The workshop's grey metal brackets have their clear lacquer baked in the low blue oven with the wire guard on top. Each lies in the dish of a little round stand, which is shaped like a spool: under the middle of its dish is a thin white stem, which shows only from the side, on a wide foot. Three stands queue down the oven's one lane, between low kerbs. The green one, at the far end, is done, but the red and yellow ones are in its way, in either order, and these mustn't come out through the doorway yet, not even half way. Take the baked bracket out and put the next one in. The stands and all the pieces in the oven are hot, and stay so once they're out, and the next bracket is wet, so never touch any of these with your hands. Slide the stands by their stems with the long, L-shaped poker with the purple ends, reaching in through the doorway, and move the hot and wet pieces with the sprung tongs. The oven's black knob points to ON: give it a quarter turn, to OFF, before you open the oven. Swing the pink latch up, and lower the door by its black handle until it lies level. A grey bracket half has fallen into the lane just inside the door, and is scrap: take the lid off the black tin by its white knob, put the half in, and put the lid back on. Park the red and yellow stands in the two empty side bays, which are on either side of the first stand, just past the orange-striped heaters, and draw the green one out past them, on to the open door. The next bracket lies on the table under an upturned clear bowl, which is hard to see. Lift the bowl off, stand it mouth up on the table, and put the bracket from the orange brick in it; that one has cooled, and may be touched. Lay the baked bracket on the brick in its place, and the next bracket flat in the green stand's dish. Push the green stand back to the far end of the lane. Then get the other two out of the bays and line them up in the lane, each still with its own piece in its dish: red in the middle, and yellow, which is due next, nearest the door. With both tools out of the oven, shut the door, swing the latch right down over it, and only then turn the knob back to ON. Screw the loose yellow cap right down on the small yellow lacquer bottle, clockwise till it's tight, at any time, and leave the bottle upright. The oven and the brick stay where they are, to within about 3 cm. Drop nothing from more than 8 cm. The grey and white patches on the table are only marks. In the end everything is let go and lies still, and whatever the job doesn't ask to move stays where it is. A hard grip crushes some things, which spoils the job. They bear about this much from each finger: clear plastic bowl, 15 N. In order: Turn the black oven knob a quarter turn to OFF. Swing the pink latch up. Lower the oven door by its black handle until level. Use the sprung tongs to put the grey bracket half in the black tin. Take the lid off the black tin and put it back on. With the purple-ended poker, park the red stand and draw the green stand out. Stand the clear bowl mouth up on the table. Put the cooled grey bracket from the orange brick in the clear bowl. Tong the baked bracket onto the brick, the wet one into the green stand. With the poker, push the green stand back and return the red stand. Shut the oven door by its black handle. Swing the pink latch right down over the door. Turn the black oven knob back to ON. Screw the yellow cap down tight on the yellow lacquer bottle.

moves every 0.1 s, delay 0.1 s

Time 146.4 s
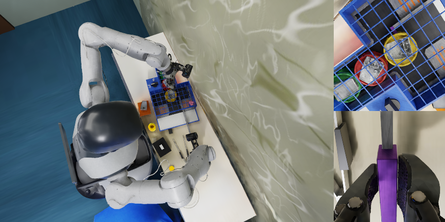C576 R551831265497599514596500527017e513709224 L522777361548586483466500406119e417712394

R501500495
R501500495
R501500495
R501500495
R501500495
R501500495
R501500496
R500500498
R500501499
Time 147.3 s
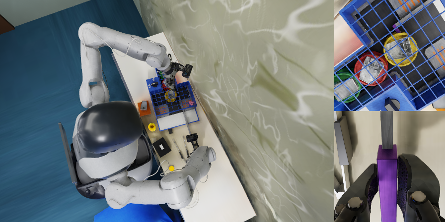C576 R551831264496599513596500527017e513709222 L522777361548586483466500406119e417712394

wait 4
R499500491
R498500483
R497500469
R496499460
R500499454
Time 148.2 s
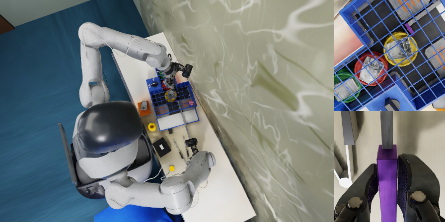C576 R550832255496599513596500528017e512708217 L522777361548586483466500406119e417712394

R505498454
R520499452
R533499451501500500490
R543499451
R544500451
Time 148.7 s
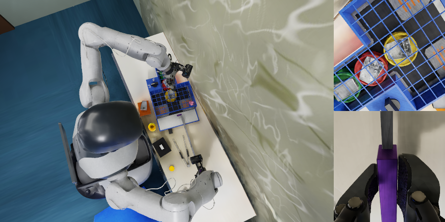C576 R561831228496599513595500530017e513711202 L522777361548586483466500406119e417712394

R538510457500501499490
R531518463e513527498
R517523475e513523506
R510523483
R504517494
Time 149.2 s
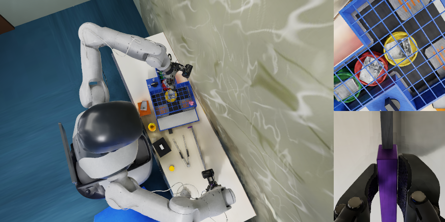C576 R573838212497599513596499529017e517721198 L522777361548586483466500406119e417712394

R502512499
R501505501501499500529
R501501500501499500529
R500501500500500500522e501500505
R500501500500500500505e501499506
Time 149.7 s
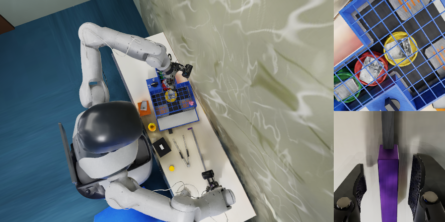C576 R574842211497599513596499529042e519725199 L522777361548586483466500406119e417712394

hold
hold
hold
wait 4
L498502499500500501500e501498499
L492509496500498503500e501492496
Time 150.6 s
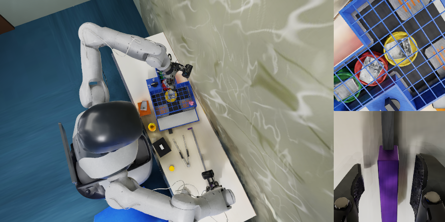C576 R574842211496599513596499530044e519725200 L522777362547586483466499406119e417711394

L484518493499495506500e501485492
L475526493499492509500e500479488
L468530500500488511500e498475484
L461531508501484512500e495473481
L455529517502481512500e491473479
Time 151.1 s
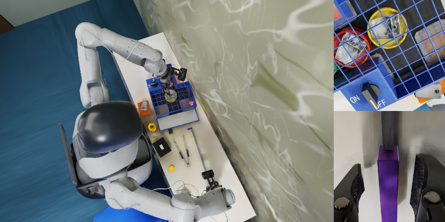C576 R574842211496599513596499530044e519725200 L511789360537592487483494402119e416703389

L452525523503479511500e488474478
L453519526504478510500e487477478
L457514525504480508500e487481480
L466509521503484505500e489486484
L478505513502490503500e492491490
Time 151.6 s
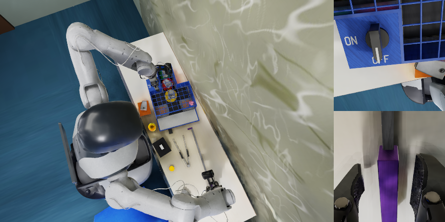C576 R574842211496599513596499530044e519725200 L489799372523597503521498402119e411692379

L491501505501496501500e497496495
L498500501
hold
hold
hold
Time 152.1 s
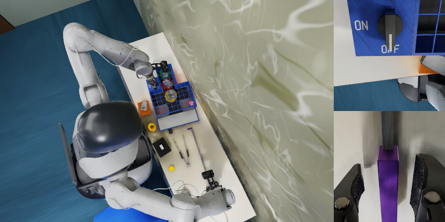C576 R574842211496599513596499530044e519724200 L485800374521598505527500404119e409690377

R500492501 L500499500500501500495
R500485501 L500499500500501500495
R499472503 L500500501501500500490
R497463504 L500500501501500500490
R487471521503501500496e488471512 L500500500500500500490
R475483537505501501500e489472518 L500500500500500501490
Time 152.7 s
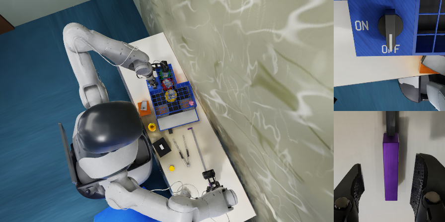C576 R573831214497599515596499529043e516717200 L485800374521598505526500404106e409690377

R464493545505499503500 L500500500500500501490
R463497549505499502500 L500500500500500500490
R461499552506500502500 L500500500500500500490
R460499552506499502500 L500500500500500500490
R460498551506499503500 L500500500500500500490
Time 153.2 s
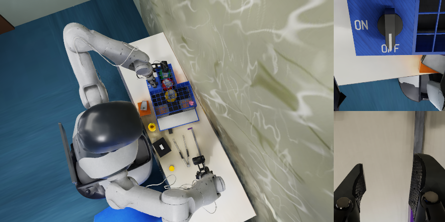C576 R556829237494597525596499527041e511707208 L485800374520598505526500403089e409690377

R460498551506499503500 L500500500500500500490
R461499551506499502500 L500500500500500500490
R460500551506499502500 L500500500500500500490
R460500550506499502500 L500500500500500500490
R460499550506500503500 L500500500500500500490
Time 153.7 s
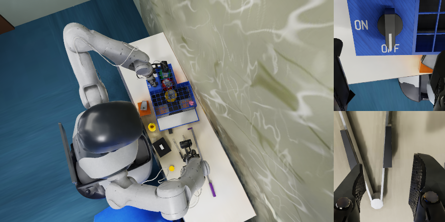C576 R537828264491593536596499527041e508703216 L485800374520598505526500403071e409690377

R460500550506499503500 L500500500500500500491
R459501550506499502500 L500500500500500500495
R458501550506499503500
R457500550506499503500
R469506536504499502500
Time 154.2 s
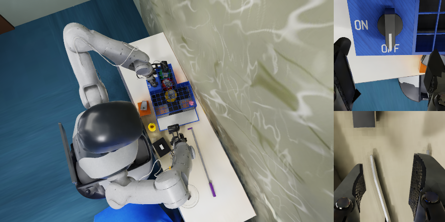C576 R519828290489587547597498526041e508704225 L485800374520598505526500403061e409690377

R478512521502498502500
R490516509
R495517505
R498518501
R498519500
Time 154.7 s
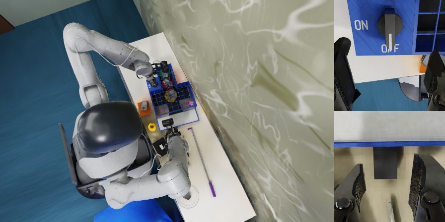C576 R512834299487586550596499527041e511709232 L485800374520598505526500403061e409690377

R499517499
R499514499
R499507500500500500495
R499502500500500500495
R499500500500500500490
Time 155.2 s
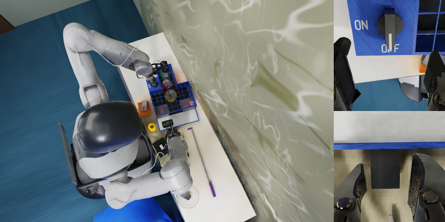C576 R511841299487586550596499527038e513714234 L485800374520598505526500403061e409690377

R499500500500500500490
R499500500500500500490
R500500500500500500490
R501500500500500500490
R501500500500500500490
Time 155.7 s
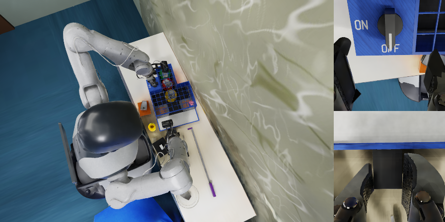C576 R511841299487586550596499527026e513714234 L485800374520598505526500403061e409690377

R501500500500500500495
R501500500500500500495
R501500500500500500495
R500500500500500500505
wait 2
R500493501498500500500
R500487501496500499500
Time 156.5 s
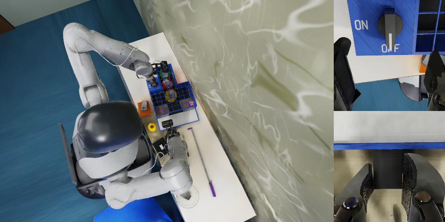C576 R511840299486586549596500527026e513714235 L485800374520598505526500403061e409690377

R500477503494500498500
R499471505492500497500
R498469509492500497500
R497469511492499497500
R496471515492499497500
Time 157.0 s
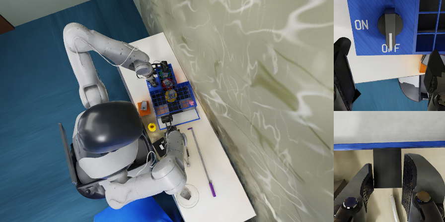C576 R511829300490592537597500526026e505704237 L485800374520598505526500403061e409690377

R495473518492499497500
R494476521492499497500
R493477524492499497500
R492480528492498497500
R492483530493498497500e496506516
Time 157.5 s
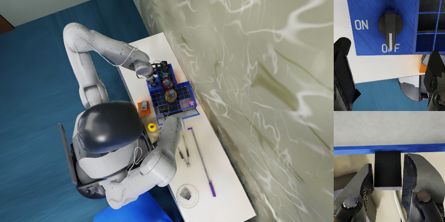C576 R509817308494598521597501526026e495698244 L485800374520598505526500403061e409690377

R492487531493499497500e502512516
R490490532494500498500
R492495525496500499500
R494498516497499499500e507513509
R496500507e510510501
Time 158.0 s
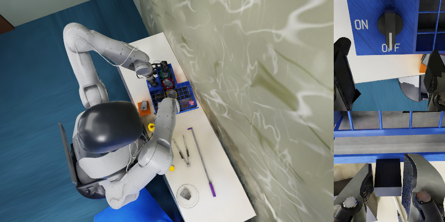C576 R506812321499600508596499527026e493702253 L485800374520598505526500403061e409690377

R496501504
R498502501
R498502500
R498501500
R498501500
R498502500
R498502500
R498501500
R498501500
R498502500
R498502500
R498501500
R498502503
R497502506
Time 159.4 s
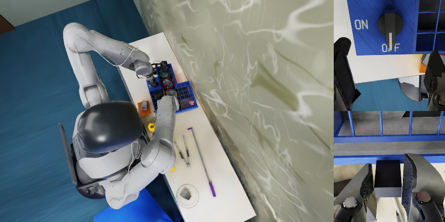C576 R505811323499600508596499527026e496705253 L485800374520598505526500403061e409690377

R496502509e509511502
R496502509e512514502
R495502508
R496502507499501501500
R497502504499500500529
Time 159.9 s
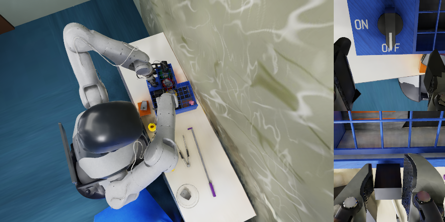C576 R504811326499600507596499527026e498708254 L485800374520598505526500403061e409690377

R497502504501500500529e506506499
R498501500500500501519e507505497
R497500499
hold
hold
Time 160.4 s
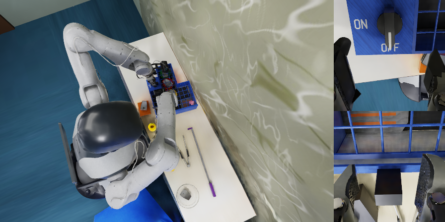C576 R504812327499600507596500527054e500710255 L485800374520598505526500403061e409690377

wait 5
R500494500
R500487500
R507478499502500500500
R515472498504501500500e511493478
R535476493509503501500e521497465
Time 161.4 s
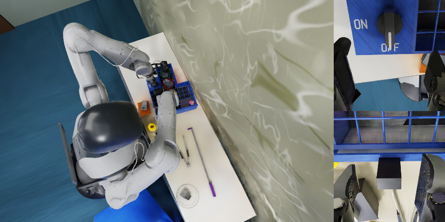C576 R505806327498600508596500527054e501708251 L485800374520598505526500403061e409690377

R548484490515504503500
R556489487515505503500
R555490490515505503500
R550493505516505500495
R547495517517505497495
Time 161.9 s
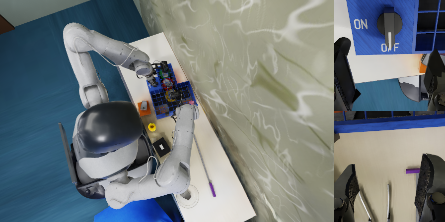C576 R529798324496594533598497522053e510709234 L485800374520598505526500403061e409690377

R535498523514503496490
R528500522511502496490
R518501517508501497493
R510502511505501498500
R505501506
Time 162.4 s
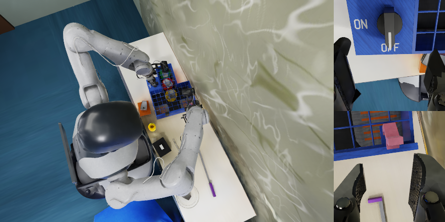C576 R543796334502585553598487516041e515715232 L485800374520598505526500403061e409690377

R502501502
hold
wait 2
R500508504499500499500
R500515508498500499500
R499521511
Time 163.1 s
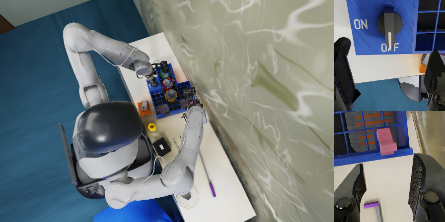C576 R544798336504585553598486516040e515717233 L485800374520598505526500403061e409690377

R500523512498500500500
R500519509
R500514508
R500507504500500499494
R500503501500500500494
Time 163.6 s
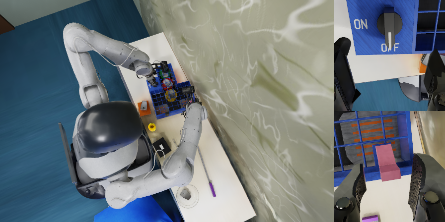C576 R545807340504586551598486516039e515722240 L485800374520598505526500403061e409690377

R500501500500500500488
R500500500500500500488
R500500500500500500488
R500500500500500500488
R500500500500500500488
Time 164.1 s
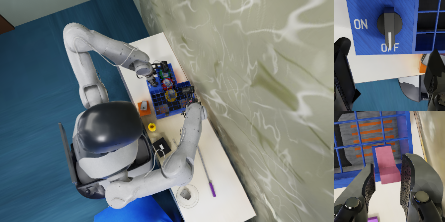C576 R545807340504586551598486516021e515722240 L485800374520598505526500403061e409690377

R499500500500500500490
R499500500500500500494
R499500500500500500494
R499500500500500500494
R499500500500500500504
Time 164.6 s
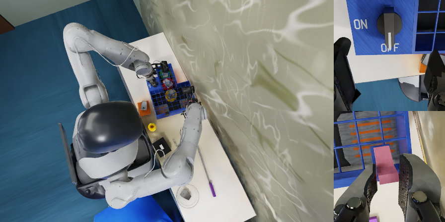C576 R545807340504586551598486516019e516723239 L485800374520598505526500403061e409690377

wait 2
R500501499504500501500
R500501497508500503500
R501502494514500505500
R502503493518500505500
R502504491519501506500
R502505490519501507500
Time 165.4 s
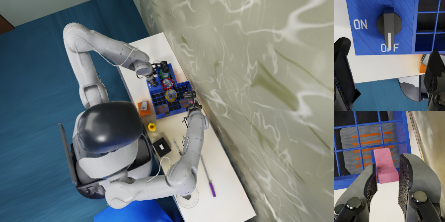C576 R545808339500572569598487514019e520726230 L485800374520598505526500403061e409690377

R502506491519501507500
R502506491519500507500
R503507491519500506500
R503508492518501506500
R503509493518501506500
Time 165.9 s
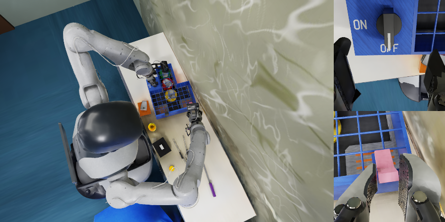C576 R546809335493543590599493511019e524739218 L485800374520598505526500403061e409690377

R503510493519501506500
R503510494518501506500
R503510494517501506500
R502509496512500505500
R502507497508500503500
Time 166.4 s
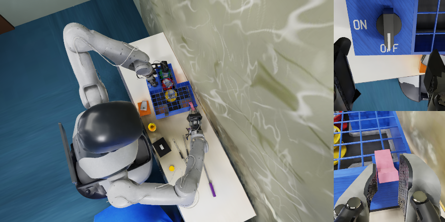C576 R546812333491510599600500509019e525755215 L485800374520598505526500403061e409690377

R502505499503500501522
R502504499500501500522
R502502500500501500514
hold
R502501499
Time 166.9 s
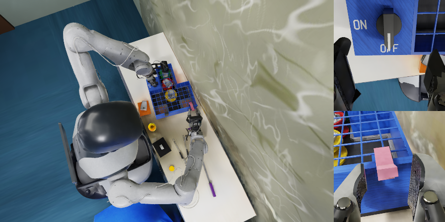C576 R546813332491505599600501509039e524759215 L485800374520598505526500403061e409690377

R502500500
R502500500
R503497492498500499500
R503495483497500499500
R506490471495500498500
R507489464494500498500
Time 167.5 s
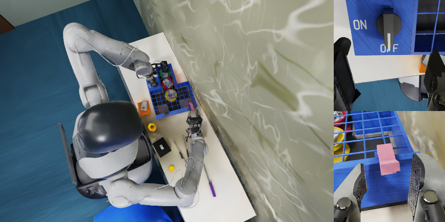C576 R546812328490508599600501510039e524756212 L485800374520598505526500403061e409690377

R508489471496501498500
R506493480497501498500
R503497490
R503499496
R502501498
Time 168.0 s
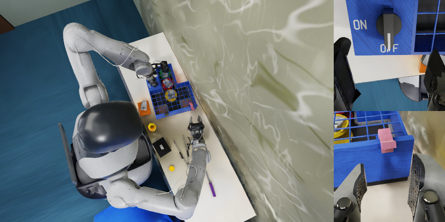C576 R548808318491513599600499509039e524749202 L485800374520598505526500403061e410690377

R502501498
R502501499
R502501499
R502501499
R502501499
R502501499
hold
R500500493496496497520 L500507501499500503493
R498498488493491494520 L501514501498500507493
R499494475487482488512 L501526502497500513487
R497493465481474483500 L502535502496500516491
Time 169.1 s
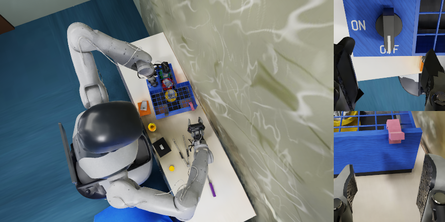C576 R545809314480523595597495522058e523745202 L485804374513599503526500403053e415691378

R500489461478471479500 L501531501497500511495
R498487461478469478500 L500523500499500505500
R497487462479469479500 L500516500
R496489462480469480500e491458528 L500512501
R492493463483468481500e488457531 L501506501500500500493
